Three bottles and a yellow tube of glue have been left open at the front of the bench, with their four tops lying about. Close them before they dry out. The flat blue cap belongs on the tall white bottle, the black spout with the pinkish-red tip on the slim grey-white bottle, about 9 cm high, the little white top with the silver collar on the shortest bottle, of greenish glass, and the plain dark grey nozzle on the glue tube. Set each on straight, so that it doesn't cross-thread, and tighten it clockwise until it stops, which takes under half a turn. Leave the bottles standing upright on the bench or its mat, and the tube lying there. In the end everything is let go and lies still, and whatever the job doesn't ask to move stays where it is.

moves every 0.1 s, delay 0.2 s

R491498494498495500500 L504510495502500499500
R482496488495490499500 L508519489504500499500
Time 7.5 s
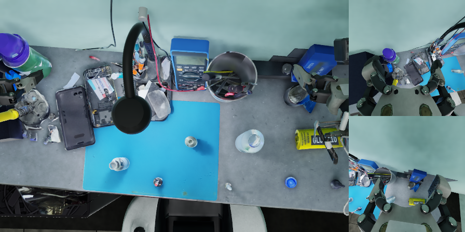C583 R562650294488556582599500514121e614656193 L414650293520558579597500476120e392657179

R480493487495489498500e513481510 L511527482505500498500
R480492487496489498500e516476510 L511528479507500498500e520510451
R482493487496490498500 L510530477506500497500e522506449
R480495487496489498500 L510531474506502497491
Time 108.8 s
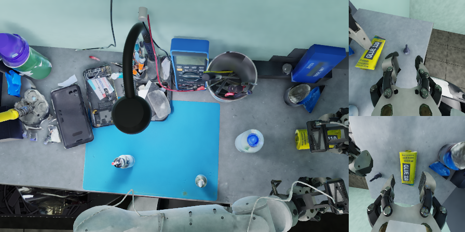C583 R583711259471595489492509599066e609582226 L586711227583552522526500404041e456668204

L516513507500503500500
L513511506501502500500
L511509505501502500500
L505505503500502500460
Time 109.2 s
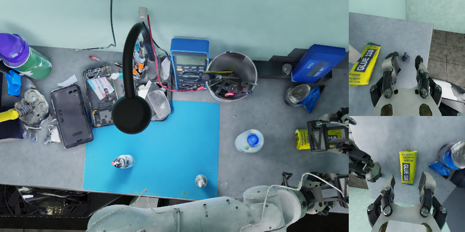C583 R583711259471595489492509599066e609582226 L593716228585551517520499402041e463666205

L501502501500500500460
L500500501500500500474
L500501500500500500486
L500500500500500500486
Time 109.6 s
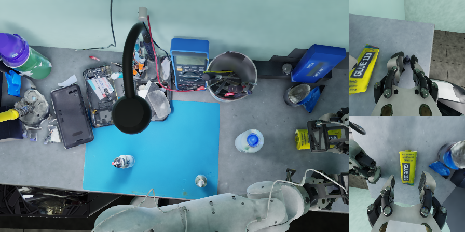C583 R583711259471595489492509599066e609582226 L596718229585550516518500402016e467664206

L500500501500500500486
L494494499
L489487498
R493508500503502500500 L481481495
R487516500506503500500 L475478493
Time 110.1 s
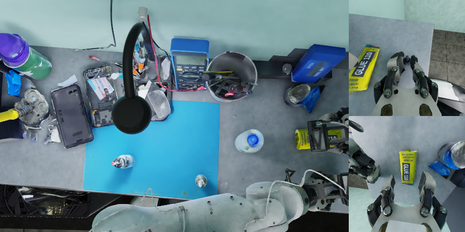C583 R583711259471595489492509599066e609583226 L595716229585550515518500402016e465665206

R488513495504501501500 L482485495
R489510495503501501500 L482486495
R490511498503501500500 L479486494
R490511496502501501500 L479487494
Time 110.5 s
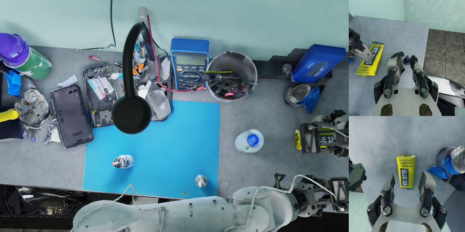C583 R580715260471596497495502600066e609584226 L586709227585550516518500402016e455667207

R493507497 L487492496
R494506497502501500500 L490494497
R494507499 L489494498
R493507497501501500500 L490494498
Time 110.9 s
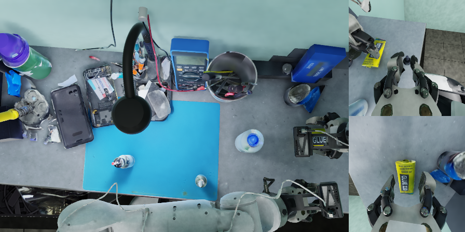C583 R577718260470595501496498600066e610586226 L580705225585550515518500402016e447668207

R495506498502501500500 L491496498
R495504497 L493497498
R497503497 L495498499
R496504499501500500500 L496498499
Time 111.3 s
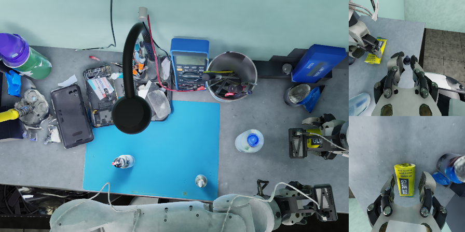C583 R575720259470595504497495600066e610588227 L576703224585550515518500402016e443669207

R495505499 L496498499
R495505498501500500500 L496498499
R495505498502501500500 L496498499
R496504498 L497499500
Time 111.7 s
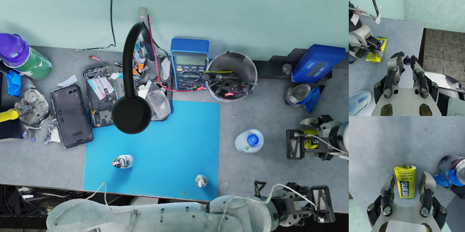C583 R574721259470595506498493600066e610589227 L575702223585550515518499402016e442669207

R497502497500500500460
R499501499500500500460
R499501499500500500460
R499500499500500500460
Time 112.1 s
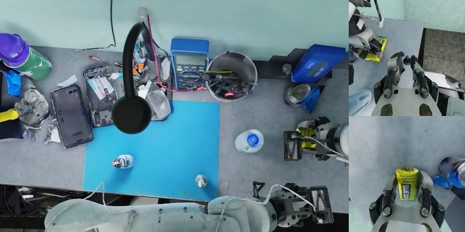C583 R573722259470595507498492600053e610589227 L574701223585550515518499402016e441669207

R499500499500500500460
R499500499500500500460
hold
hold
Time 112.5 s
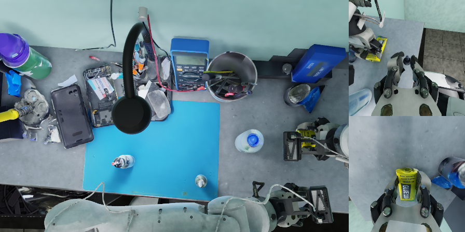C583 R573723259470595507498492600045e610589227 L574701223585550515518499402016e441669207

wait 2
R498486499500502506490 L495490500500504500490
R497472498500504511490 L490481500500509500490
R494467494501505515490 L480473503501514500490
R489468490501506517490 L471471504501517500490
R487474486501506516490 L470471505502516499490
R487479487502505515490e520504467 L473473505502514499490
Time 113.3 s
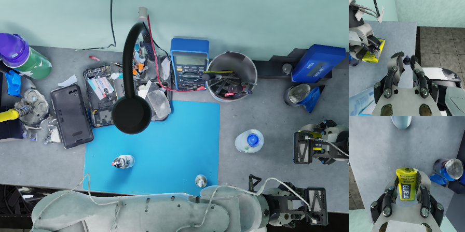C583 R571714257458590508504493600045e616586220 L569695221586551504505499400016e436666212

R489485488501504512490e516506473 L478479503501511500490
R488487490501504511490 L478479504501510500490
R486487489502504512490 L476476502500511500490
R486488489502505512490 L476476504501511500490
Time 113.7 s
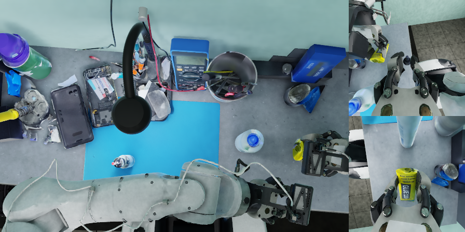C583 R565705251439578513513494599045e624587206 L557684222585550484482499402016e425659220

R486489489502505512490 L476476505501511500490e486487509
R484490489502504513490 L474476506501511500490e486486509
R485491489502504512490 L475477507501510499490
R483491490503504513490 L474479510501512499490
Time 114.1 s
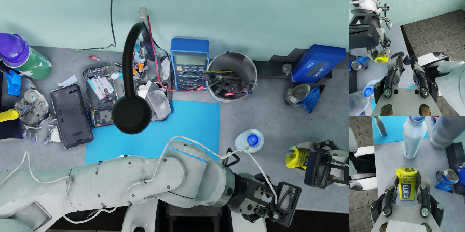C583 R560700247429568518520494598045e628589200 L547676222581551472468499405016e420654224

R479490489503505515490 L473480512501515500490
R483493491502504511490 L480486513501510500490
R481494490502504512490 L481490515501511500490
R475491490504505516490 L476490515500517500490e495433535
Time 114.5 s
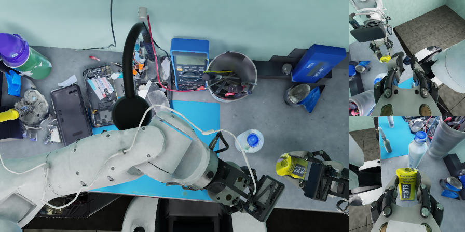C583 R552696242418550526528495596045e631596194 L535666224574550455449500414016e414644230

R470489488504506518490 L475494523501518501490e508364552
R469487491505507518490 L469502528503520503490e533347543
R469487493506507518490 L465515531503522504490e554369529
R469487494506507519490 L459524536503525505490e565401519
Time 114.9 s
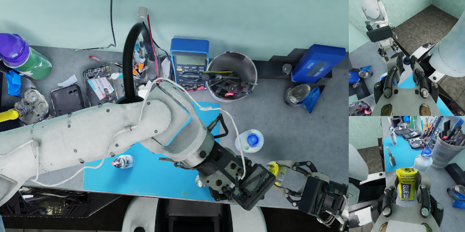C583 R543692239411533533534497594045e634606188 L531662227568546443435501424015e413627239

R472489497506507517490e478561444 L461520535503520506490e556423510
R476490499505506514490e477548460 L465514530502514506490e546440504
R482491500504505511490 L473508523502509506490e534454500
R490495500502502506490 L484504515503503505490e521471498
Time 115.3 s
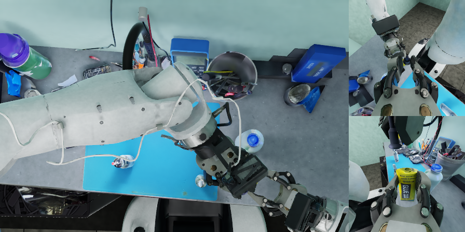C583 R529687235410505543543499590045e629631165 L525667231555546431421503439015e426601247

R492497500502501505490 L495502506502500503490
R491497499503501505490
R490497499502501505490
R492497499502501505490 Le516485497
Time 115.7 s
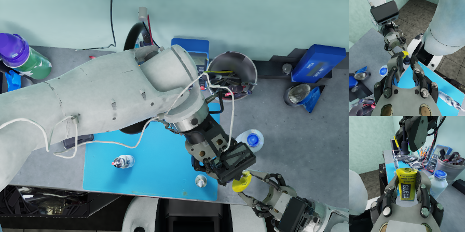C583 R525685234412494546546501589045e624640159 L520668236549550429418500443015e435590247

R493497499502500504490 Le520481496
R494498499501500503490 L497503502
R495498500501500503490
R495499499502500503490 Le516487496
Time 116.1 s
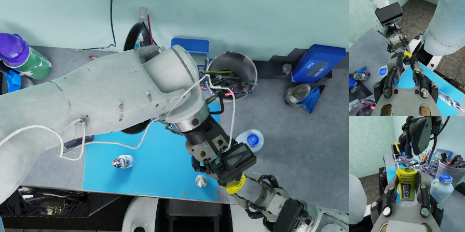C583 R521684234413488547547501588045e621645157 L520668235549551429418500443015e439586246

R494498499502501503490 Le520484495
R496499500 L498501502
hold
hold
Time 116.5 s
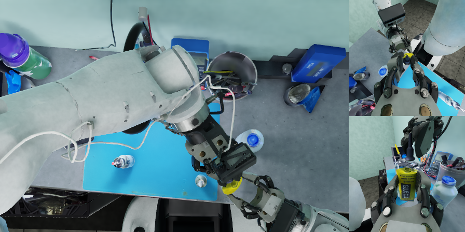C583 R519683234414484547548501588045e619648156 L520668235549551429418500443015e442583246

hold
hold
hold
hold
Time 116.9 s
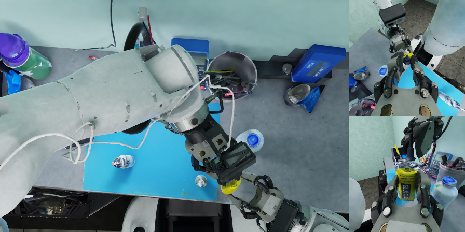C583 R519683234414483548548501588045e619648156 L520668236549551429418500443015e442583245

hold
hold
L502501498
L503501496
L503502495
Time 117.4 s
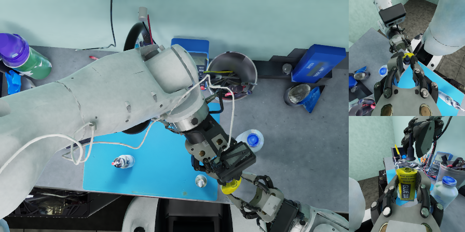C583 R519683234414483548548501588045e619648156 L520668236549550429418500443015e443582245

L504502495e513494497
L504502494e515492496
L501503495
L502502495
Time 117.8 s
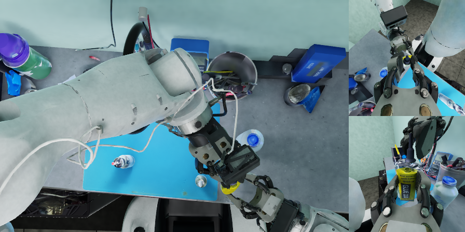C583 R519683234414483548548501588045e619648156 L522669234550550429418500443015e446581245

L502502496
L502503497
L502504497e511497497
L502503497e512497497
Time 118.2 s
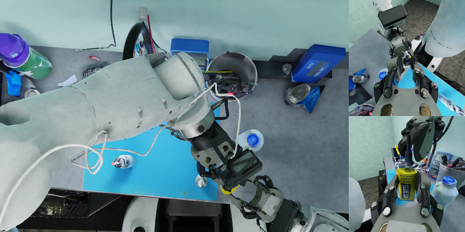C583 R519683234414483548548501588044e619648156 L523670233549551429418500443015e448580244

L499504498
L500504499
L500504499
L500504500
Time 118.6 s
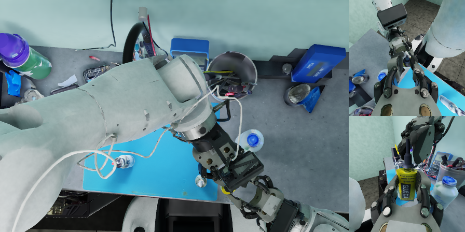C583 R519683234414483548548501588044e619648156 L523671232549550429418500443015e451580244

L499504500
L499504500
L499503500
L500503500e505499499
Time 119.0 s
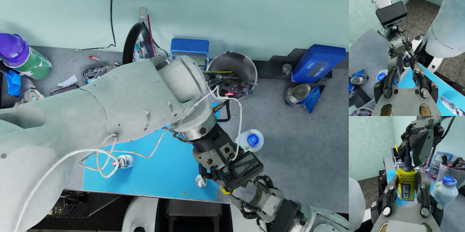C583 R519683234414483548548501588044e619648156 L523672232549550429418500443015e451581244

L500502499e505499499
hold
hold
hold
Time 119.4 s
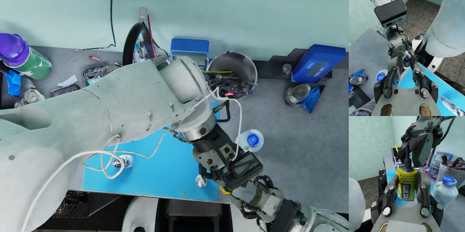C583 R519683234414483548548501588044e619648156 L523673232549550429418500443015e452581244

hold
L500500500500500500522
L500500500500500499522
L500500500500500499517
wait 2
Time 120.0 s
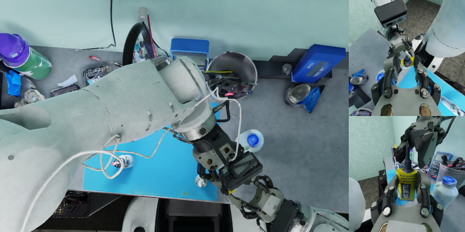C583 R519683234414483547548501588044e619648156 L523673232549550429418500443033e452581244

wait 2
L499500500506506503500
L499501500511511506500
L501500501514512507500
L500500502514512507500
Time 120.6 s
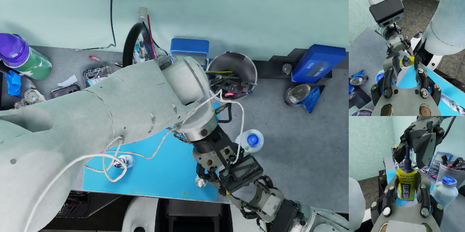C583 R519683234414483547548501588044e619648156 L523673231544555429415500448036e454579243

L500500501514513506500
L500500502515513504500e510487490
L500500502515512504500e506487491
L501499500514512503500
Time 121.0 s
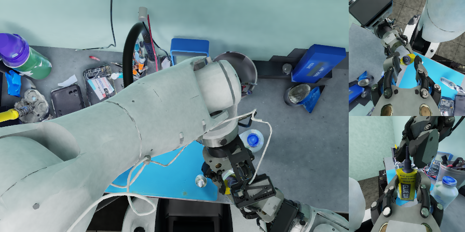C583 R519683234414483547548501588044e619648156 L522674232525572436407501464036e462573238

L501499499514513503500
L500499500514512502500
L500500501514512501500e503488490
L499500501514512501500e500489492
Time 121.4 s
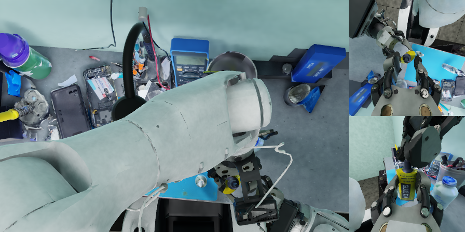C583 R519683234414483547548501588044e619648156 L522674232511585449402501482036e466567233

L501499499513511500500
L500499499514512500500
L500500499514512499500
L500499500513512499500e496491495
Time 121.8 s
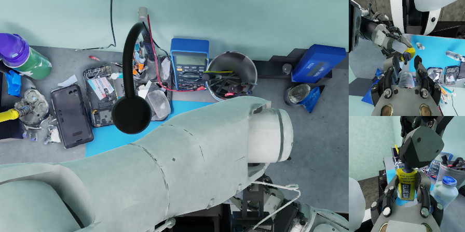C583 R519683234414483547548501588044e619648156 L522674233502594466400502499036e467562229

L499499500513511498500e493493498
L501499498512511497500
L499500499512511497500
L500500500513511497500
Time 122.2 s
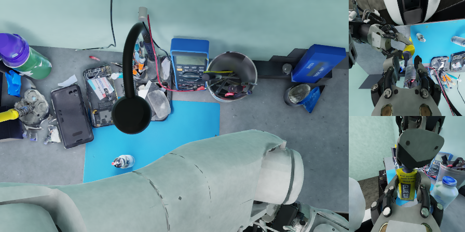C583 R519683234414483547548501588044e619648156 L522674234500599486401502516036e467558226

L499499499507506498500e495497500
Le495502505
L500500500500500500495
L500501500500500501495
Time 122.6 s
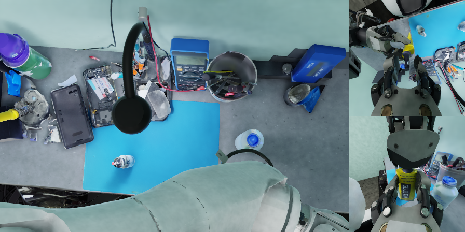C583 R519683234414483547548501588044e619648156 L522674233502600499404502528036e466555223

L500500501500500500491
L500500501500500500491
L499500501500500500491
L499500500500500500491
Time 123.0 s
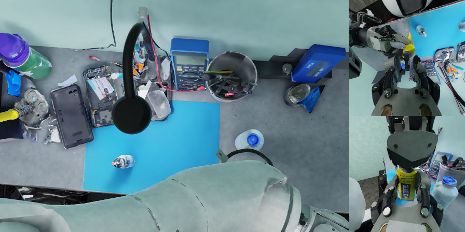C583 R519683234414483547548501588044e619648156 L522674233502600498404502528027e465555224

L500500500500500500491
L500500500500500500491
L500500500500500500493
L500500500500500500493
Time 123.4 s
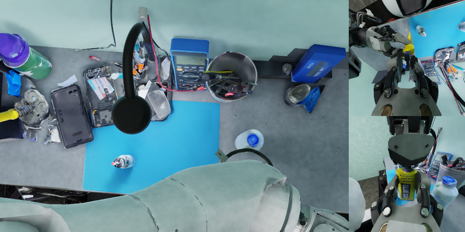C583 R519683234414483547548501588044e619648156 L522674233502600499404502528016e465555224

L500500500500500500495
L500500500500500500495
L500500500500500500506
hold
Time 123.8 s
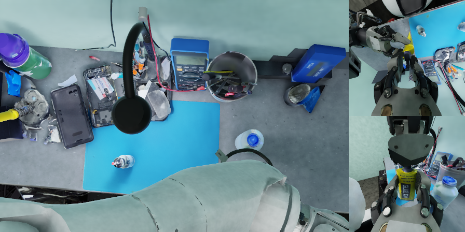C583 R519683234414483547548501588044e619648156 L522674233502600498404502528015e465555224

hold
hold
L500500500500511500500
L500500500500522500500
L500500500500525500500
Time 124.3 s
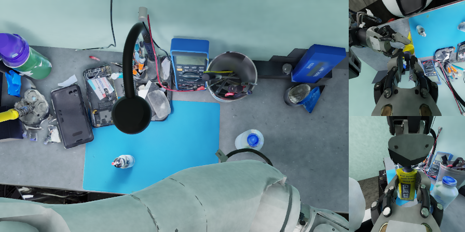C583 R519683234414483547548501588044e619648156 L522674233502600499405502531015e465555224

L500501500500526500500e493507510
L500500500500526500500e492508512
R500500499500500500460 L501500498499525500500
R500499499500499500460 L501500498499525500500
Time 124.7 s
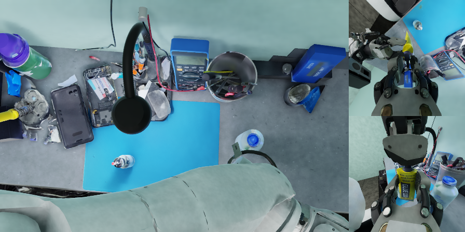C583 R519683234414483548548501588043e619648156 L522674234501600499421501561015e464556225

R500499500500499500460 L501500499500525500500e497503505
L500499500500525500500e495505507
L500500499499525500500
L500501499499526500500
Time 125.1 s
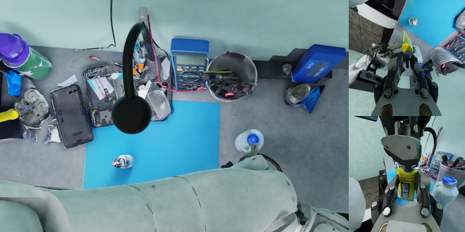C583 R519683234413483547548502588042e619648156 L522674234500600499449501586015e463557227

L500500499500526500500
L500500500500525500500e495506507
L500500500500525500500e493508510
L500500499499525500500
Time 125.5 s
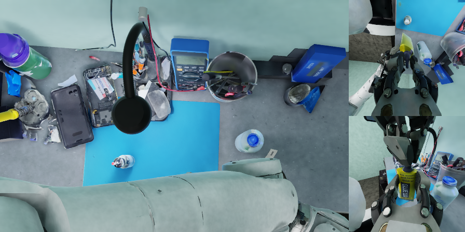C583 R519683234413483547547501588042e619648156 L522674234500600498491502600015e463558228

L500500499500525500500
L500502500500525500500
L499502500500526500500e496507507
L499501500500526500500e496507507
